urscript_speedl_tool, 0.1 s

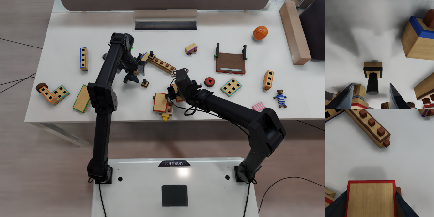R 82 833 434, -21 74 64, 95 1 30, 63. L -106 853 496, 34 93 -15, 40 1 91, 50. Camera 907, 1 93 36, 100 -1 0

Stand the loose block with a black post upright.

speedl(in_tool([-0.067, -0.019, -0.061, -0.44, -0.02, 0.45]), a=5) # right
rq_move(192) # right
speedl(in_tool([0.000, 0.000, 0.000, 0.00, 0.00, 0.00]), a=5) # left
rq_move(109) # left
